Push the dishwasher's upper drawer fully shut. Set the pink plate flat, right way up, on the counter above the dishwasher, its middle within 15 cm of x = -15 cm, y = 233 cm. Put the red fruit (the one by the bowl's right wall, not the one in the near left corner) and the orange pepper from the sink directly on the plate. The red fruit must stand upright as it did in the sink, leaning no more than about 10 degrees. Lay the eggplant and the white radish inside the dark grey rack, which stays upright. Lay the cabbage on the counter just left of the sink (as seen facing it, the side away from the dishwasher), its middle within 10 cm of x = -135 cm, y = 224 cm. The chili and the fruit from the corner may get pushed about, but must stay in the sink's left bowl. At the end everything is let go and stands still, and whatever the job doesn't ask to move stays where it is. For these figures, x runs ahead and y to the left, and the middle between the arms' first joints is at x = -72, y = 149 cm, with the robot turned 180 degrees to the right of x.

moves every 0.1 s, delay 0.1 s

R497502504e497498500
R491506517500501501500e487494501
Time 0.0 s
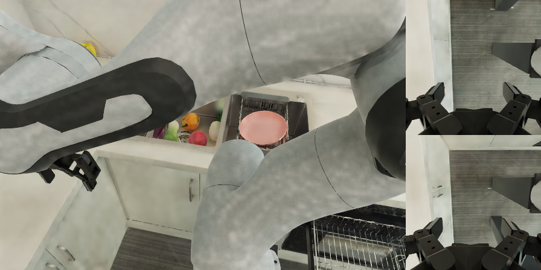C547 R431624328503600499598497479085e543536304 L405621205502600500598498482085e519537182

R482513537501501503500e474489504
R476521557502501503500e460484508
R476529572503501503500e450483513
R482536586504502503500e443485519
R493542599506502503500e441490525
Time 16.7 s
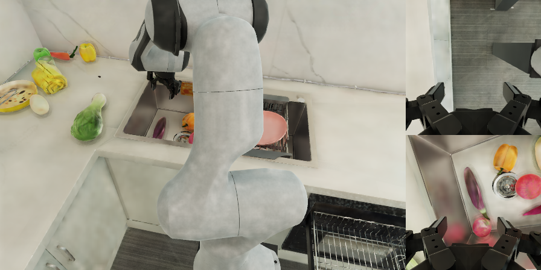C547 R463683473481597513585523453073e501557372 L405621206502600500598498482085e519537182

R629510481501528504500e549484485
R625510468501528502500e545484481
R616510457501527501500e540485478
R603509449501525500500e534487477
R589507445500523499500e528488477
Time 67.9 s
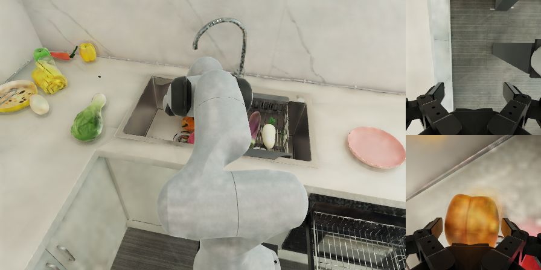C547 R482746498490597521577521439085e502618392 L405621206502600500598498482085e519537182

hold
hold
hold
hold
hold
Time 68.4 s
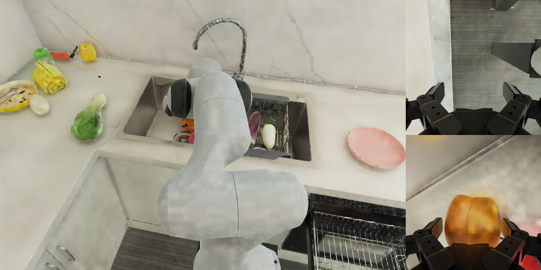C547 R482746498490597521577521439085e502620392 L405621206502600500598498482085e519537182

hold
R500501500500499500460
R500501500500499500460
R500501500500500500460
R500501500500500500460
R500502499500500500460
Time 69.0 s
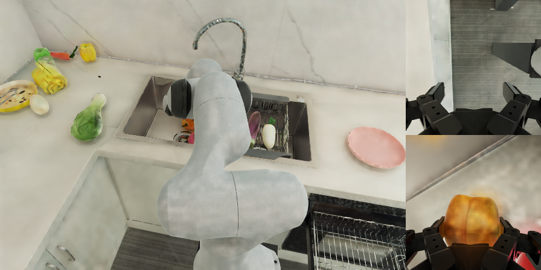C547 R482746499490597521577521439070e502619392 L405621206502600500598498482085e519537182

R500502499500500500460
R501487494500500500460
R502471489
R503450484
R503440482
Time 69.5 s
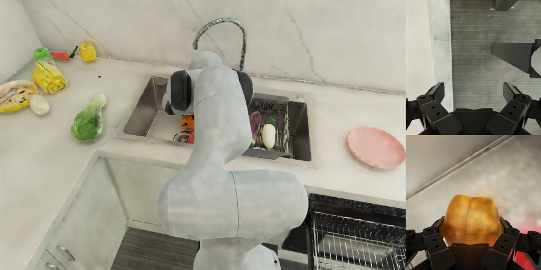C547 R483736495491597521577520440070e502607391 L405621206502600500598498482085e519537182

R503441479
R503444478
R504444480
R505443481
R513445481
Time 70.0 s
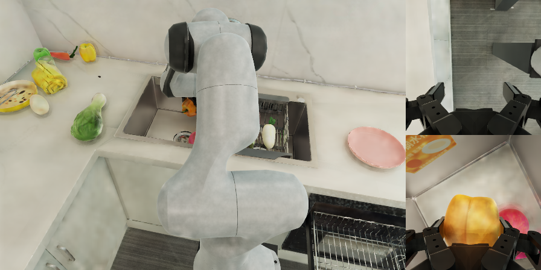C547 R485706486491597521577520440070e505576384 L405621206502600500598498482085e519537182

R519447481
R526453485
R525459487
R513479493
R502494496
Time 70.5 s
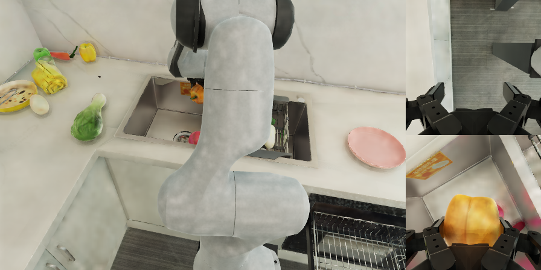C547 R496685479491597521577520439070e510559374 L405621206502600500598498482085e519537182

R495502500
R498499501
R501496502
R500497500
R499498499
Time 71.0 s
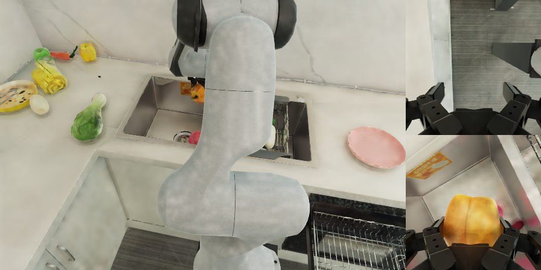C547 R495686479490597521577521439070e510558374 L405621206502600500598498482085e519537182

hold
hold
hold
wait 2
R512500503500503500490e504501501
R544500511499513500490e514504503
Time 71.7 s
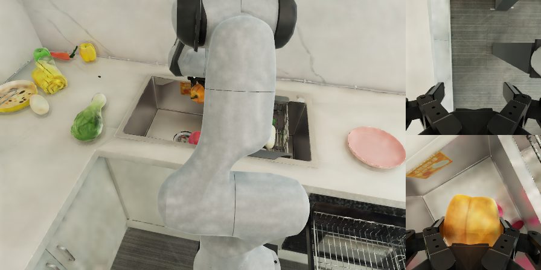C547 R496685479490597521576521439070e512558373 L405621206502600500598498482085e519537182

R590500519499525500490e529508506
R633501519499534500490e543513507
R661502507499542500490e553517504
R677502489498547500490e558518499
R602501490499527500490e534512498
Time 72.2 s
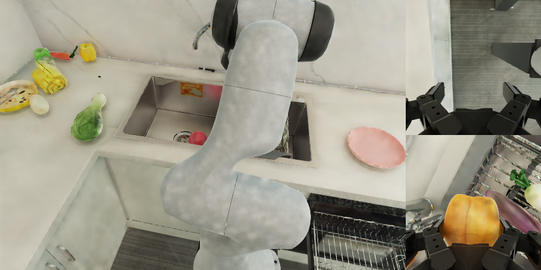C547 R569685480505598521516520403070e532563373 L405621206502600500598498482085e519537182

R605500477499527500490e535513494
R631499455500543500490e542514488
R621499456499529498490e539513488
R612501444499526499490e540514483
R590500446501536500490e530514486
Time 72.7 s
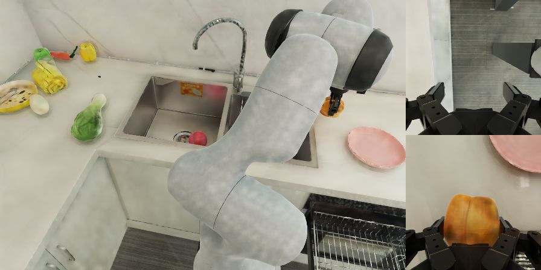C547 R625685458515598515466519408070e553569366 L405621206502600500598498482085e519537182

R624497415499537497490e541516477
R604499416499528498490e539514474
R542501464500515499490e516508489
R502501504500504499490e500504503
R498501505
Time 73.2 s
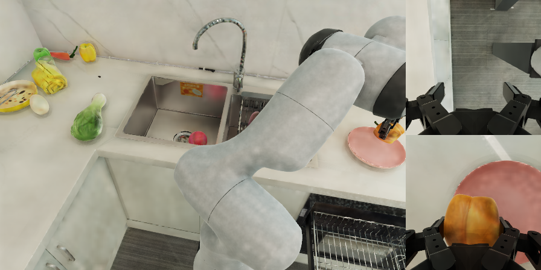C547 R664684427522597506427521435070e566574358 L405621206502600500598498482085e519537182

R503501496
R504500497
hold
hold
hold
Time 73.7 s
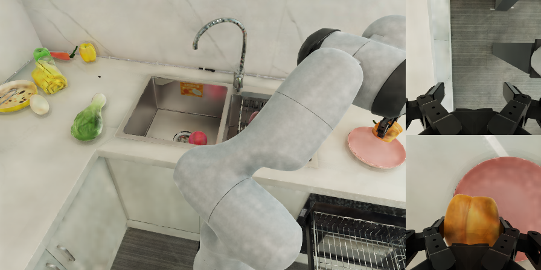C547 R664684427522597506427521435070e566574358 L405621206502600500598498482085e519537182

hold
hold
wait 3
R501509499
R502516498
R503517498
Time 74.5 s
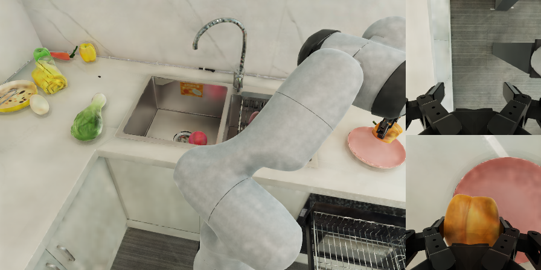C547 R665686427522597506427521435070e566575358 L405621206502600500598498482085e519537182

R503511499
R501506500
R501506500
R501508499
R502507499
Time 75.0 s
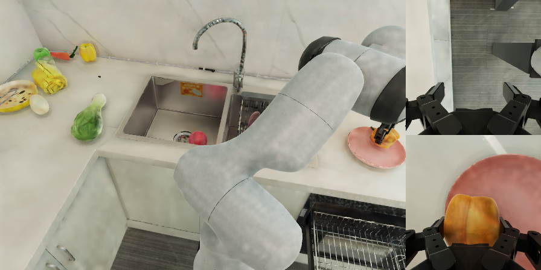C547 R665692426522597506427521435069e568579359 L405621206502600500598498482085e519537182

R502506499
R501506500
R501504500
R500504499
R500504499
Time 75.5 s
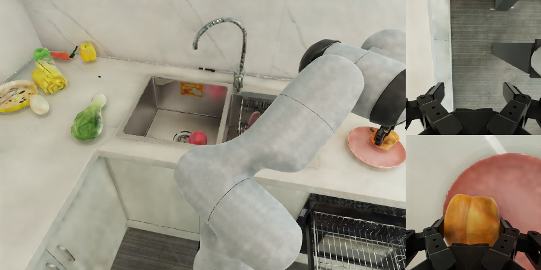C547 R666694426523597506427521435070e569580359 L405621206502600500598498482085e519537182

R500504499
R500504499
R500504499
R500503499
R500503499
R500503499
R500503499
R500503499
R500503499
R500503499
R500503499500500501516
R499503499500500501516
R499503499500500501516
R499501500500500500510
R497485501
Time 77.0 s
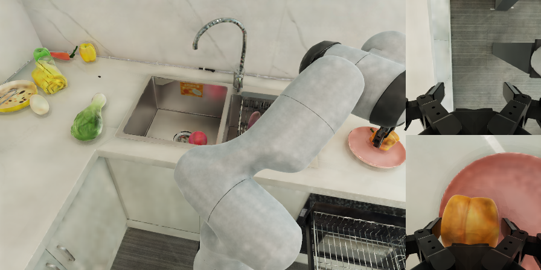C547 R666695426522597506427521435085e568580359 L405621206502600500598498482085e519537182

R494475498
R486463495
R480458493
R476463493
R477470493
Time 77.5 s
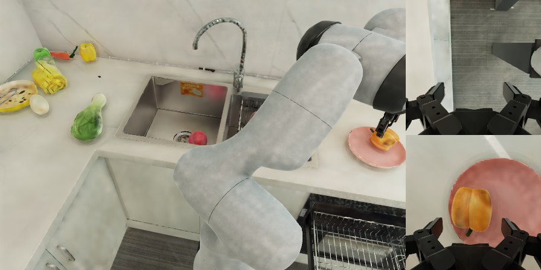C547 R661679425522597507427521435085e564569356 L405621206502600500598498482085e519537182

R487487494
R496498496
R502503498
R502502500
hold
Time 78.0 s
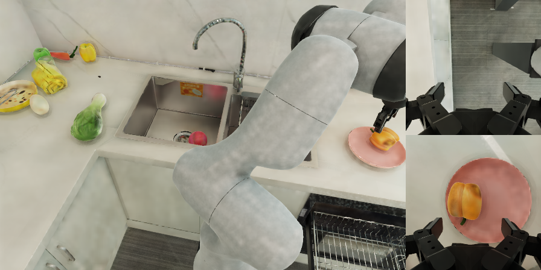C547 R656673424522597506427521435085e559562354 L405621206502600500598498482085e519537182

hold
hold
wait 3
R484504513499494501500e497500504
R440515547496479503500e487501514
R377528586493459505500e474502526
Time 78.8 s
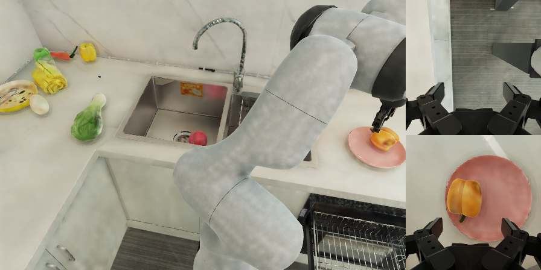C547 R651675428521598506433519428085e558562356 L405621206502600500598498482085e519537182

R409520561496472503500e480502519
R388521556495467504500e475502520
R343525555492442504500e467502521
R355521551495461505500e469501520
R346517532496461502500e461501520
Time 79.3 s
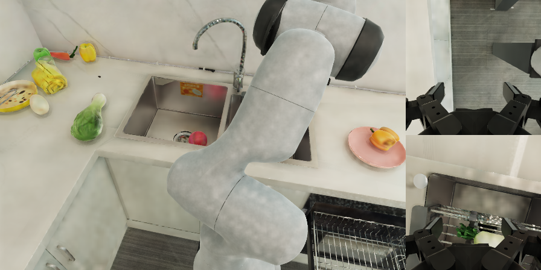C547 R578688466507600505505504400085e544563368 L405621206502600500598498482085e519537182

R351513507495441502500e468500512
R366512503496463504500e471500510
R372507493497469501500e464500510
R414502485498461501500e481500504
R407505480497471503500e480501504
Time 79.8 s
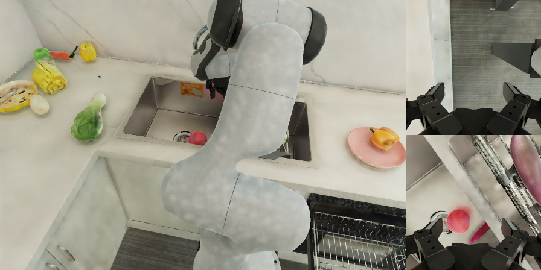C547 R510694471502600501575499434085e525563376 L405621206502600500598498482085e519537182

R454501491499490501500e486500502
R510497504
R517499503
R495500499
R490499499
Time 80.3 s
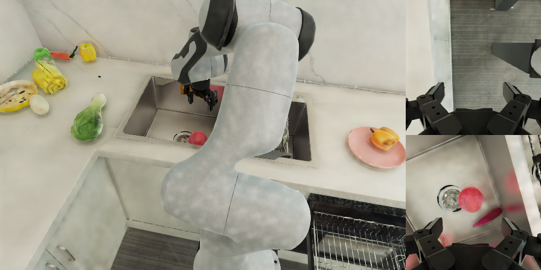C547 R494695468500600499585499447085e522563377 L405621206502600500598498482085e519537182

hold
R503499501
R498499500
R496499499
hold
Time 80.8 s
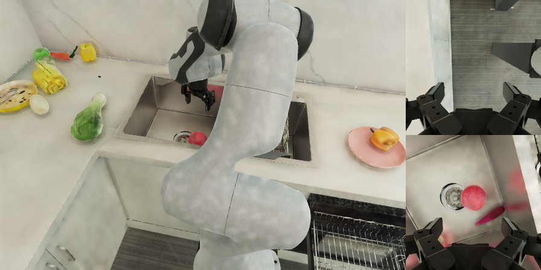C547 R492695468500600499585500448085e521563377 L405621206502600500598498482085e519537182

hold
hold
hold
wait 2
R500514500
R500527500
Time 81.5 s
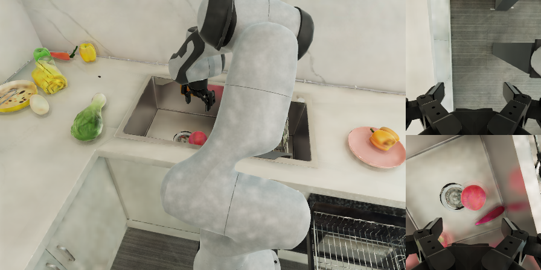C547 R492696467500600499585500447085e521565378 L405621206502600500598498482085e519537182

R500538501
R500537503
R500518503
R500516502
R501517502
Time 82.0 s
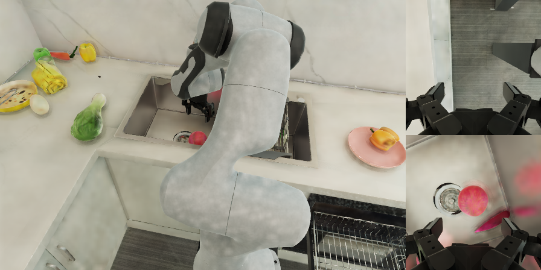C547 R492710467500600499585500447085e521573383 L405621206502600500598498482085e519537182

R501524501
R500516502
R500509502
R500507502
R500512501
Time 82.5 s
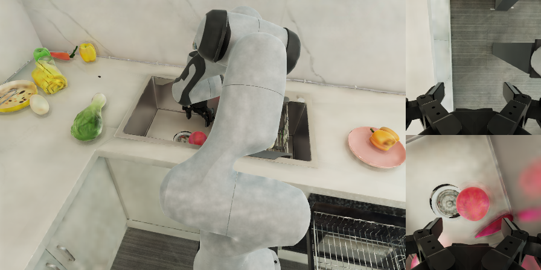C547 R493717467500600499585500447085e520577385 L405621206502600500598498482085e519537182

R500512502
R500509502
R500507501
R500508501
R500508501
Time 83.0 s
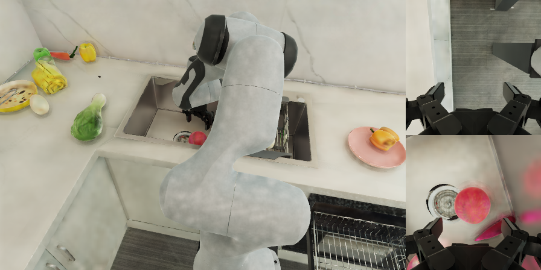C547 R493722467500600499585500448085e520580386 L405621206502600500598498482085e519537182

R500505502
R500502502
hold
hold
hold
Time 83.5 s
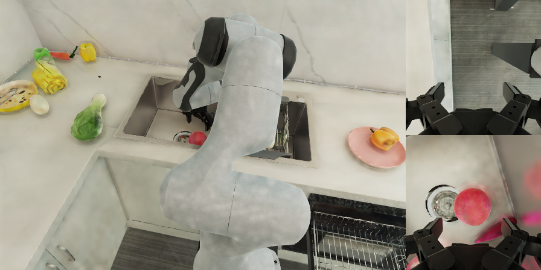C547 R493723467500600500585500447085e520582387 L405621206502600500598498482085e519537182

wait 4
R500512500
R500525500
R499532501
R499526502
R500516502
R500508501
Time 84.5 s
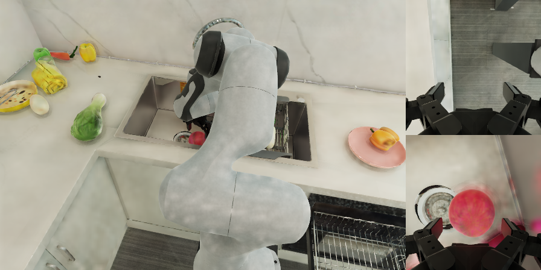C547 R492735467500600499585500447085e519591390 L405621206502600500598498482085e519537182

R500509501
R500510501
R500510501
R500508501
R500506501
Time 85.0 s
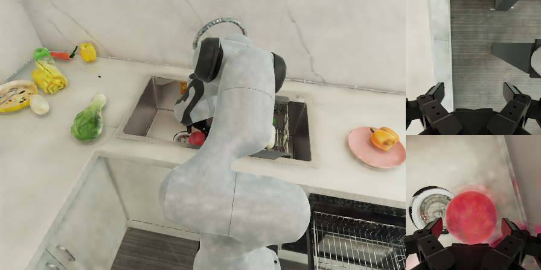C547 R493740467500600499585500447085e518596391 L405621206502600500598498482085e519537182

R500506501
R499508501
R500507501
R500503501
hold
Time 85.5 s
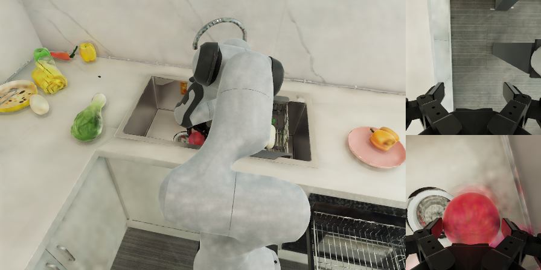C547 R493743467500600499585500447085e518598391 L405621206502600500598498482085e519537182

hold
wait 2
R500499500500500500460
R500500500500500500460
R500500500500500500460
R500501499500500500460
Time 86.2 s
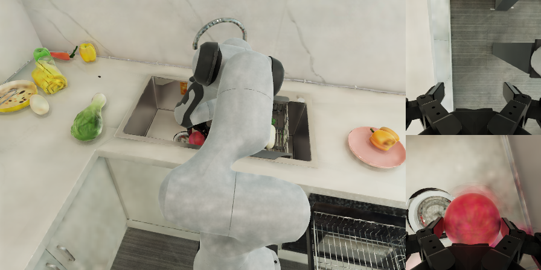C547 R493743467500600500585500447081e518596391 L405621206502600500598498482085e519537182

R500486500500500500460
R500471500500500500460
R500450500
R500442498
R500442497
